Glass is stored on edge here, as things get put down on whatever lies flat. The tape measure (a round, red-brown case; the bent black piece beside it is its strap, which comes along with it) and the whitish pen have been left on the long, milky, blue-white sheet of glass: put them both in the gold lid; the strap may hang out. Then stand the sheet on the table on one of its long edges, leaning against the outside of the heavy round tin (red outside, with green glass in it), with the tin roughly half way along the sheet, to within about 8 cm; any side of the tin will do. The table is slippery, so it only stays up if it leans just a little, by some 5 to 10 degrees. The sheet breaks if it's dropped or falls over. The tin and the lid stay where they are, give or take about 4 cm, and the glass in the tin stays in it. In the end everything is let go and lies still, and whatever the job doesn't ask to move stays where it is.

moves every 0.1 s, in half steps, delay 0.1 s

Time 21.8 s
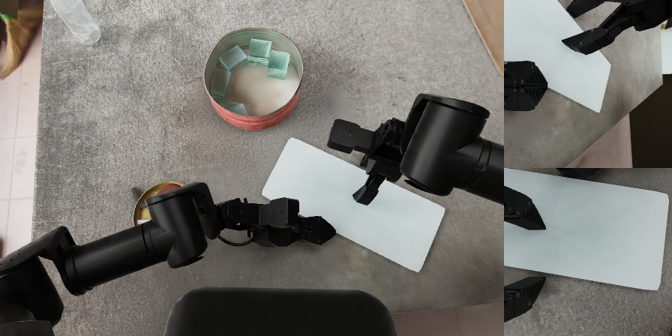C575 R556712298492599491528511595072e616619257 L538709270582557498498501400000e408657236

R492502478 L502506517
R492500478498500503500 L501506518
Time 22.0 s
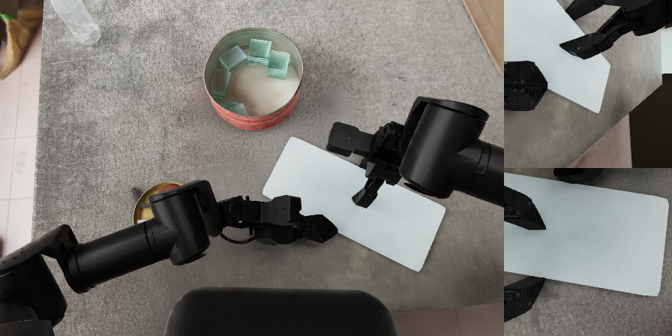C575 R556712297492599492528510595072e616620257 L539709270582556498497500400000e409658237

R489494476499500514500e526482477 L499508520
R487490474499500524500e542470460 L497508520
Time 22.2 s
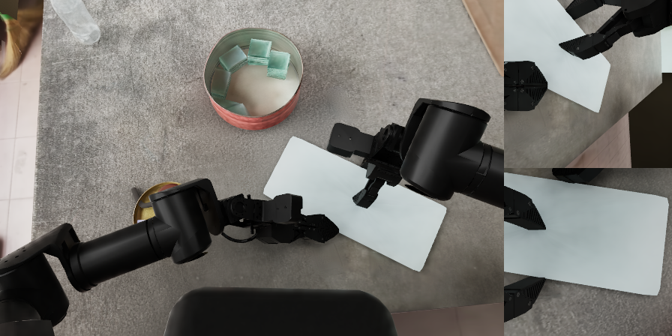C575 R555712297489599494529509595073e618618254 L539709270583556496496499400000e410658238

R487488474497502533500 L494508521
R487490472496504537500 L494508521
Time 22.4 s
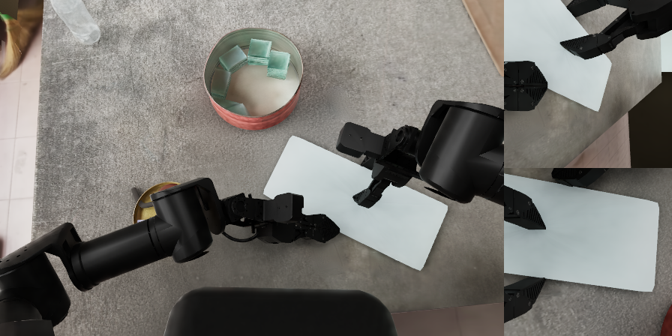C575 R555710297478598496528510595073e623615249 L540709270583556496496499400000e410658238

R490492471495506539500 L494508521
R490494471495506539500 L492508519
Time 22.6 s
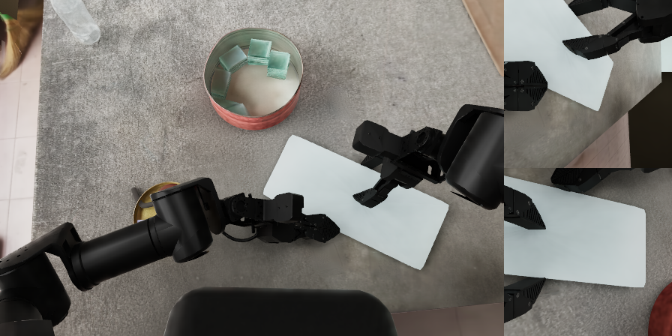C575 R554709297465594498529513595073e627612243 L540709270583556496496499400000e410658238

R490492471490510535500 L492508519
R490486474482512532500 L492508519
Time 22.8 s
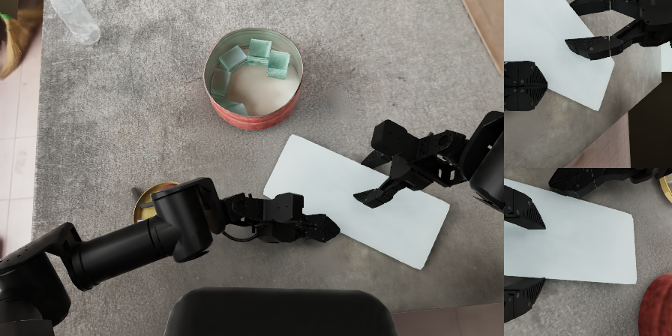C575 R554707297453588499530517594073e630609238 L540709270583556496496499400000e410658238

R489476476471514523500 L492508519
R487468477466514514500 L492508519
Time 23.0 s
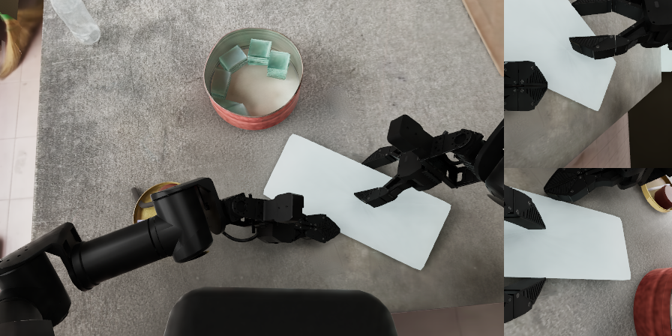C575 R554705296446584495534527590074e630608237 L540708270583556496496499400000e410658238

R482458481471512510500 L491508524
R481454482477510510500 L491508524
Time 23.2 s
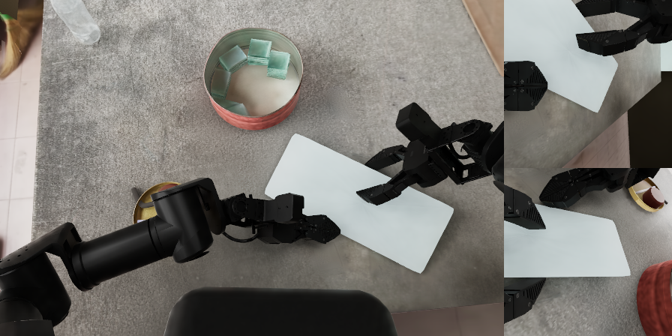C575 R554701296444582490538536585074e630608238 L540708270583556496496499400000e410658238

R479454478483506509495 L491508524
R479454475488504508505 L491508524
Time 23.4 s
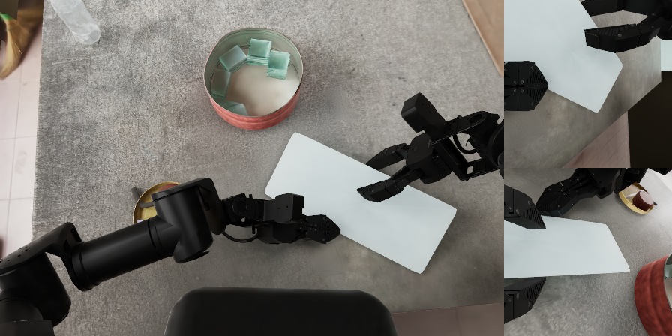C575 R553697295441580488540542582073e630607238 L540709270583556496496499400000e410658238

R480454471493502509490 L491506524
R484456469497502510494 L493506522
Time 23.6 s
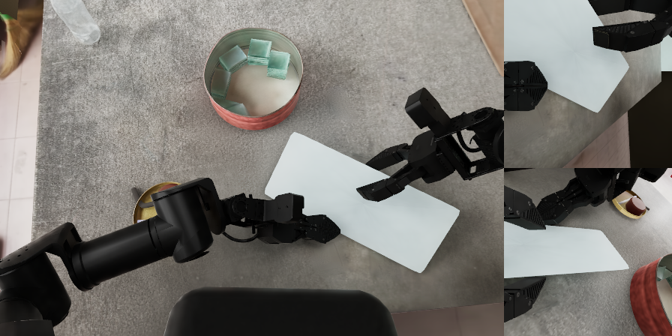C575 R551692293439578487539545580070e631605237 L540709270583556496496499400000e410658238

R488460467501504511480 L491504521
R490466464503506512483 L492504519
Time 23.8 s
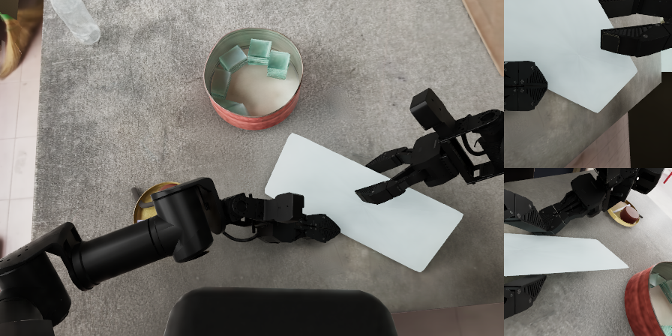C575 R549687291435575489539545580063e633602234 L540709270583556496496499400000e410658238

R491476463501506511463 L494504518
R495486465501504508471 L492504517
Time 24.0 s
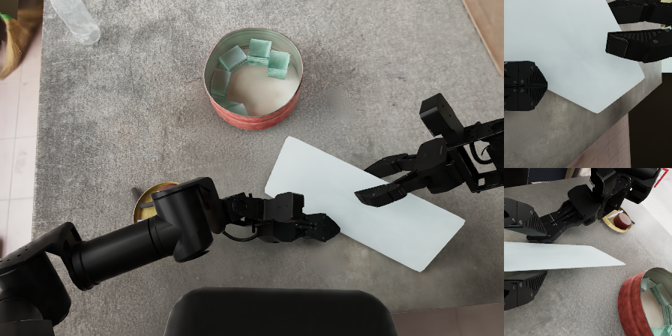C575 R548684288432573491539546580046e634599230 L540709271582556497497499400000e410658238

R497494475501502506471 L493504515
R499500482499502504484 L493504515
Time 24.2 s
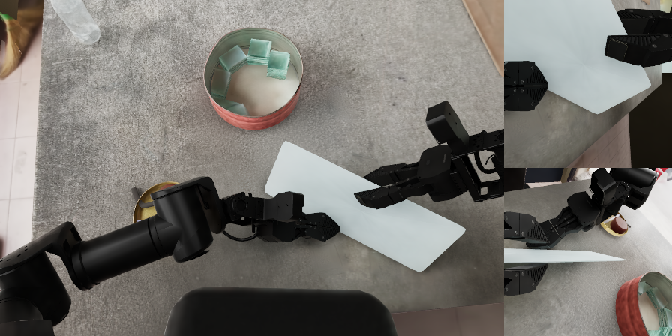C575 R548683286430571493538546580026e635597227 L540709271582556497497499400000e410658238

R501502493499502502475 L493504515
R504506501498500499481 L494504513
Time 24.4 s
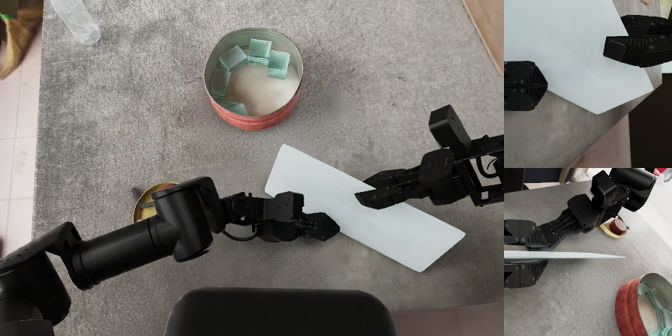C575 R548684286429570493538546580012e635596227 L540709271582557497497499400000e410658238

R503504500498500499489 L494504513
L493504512
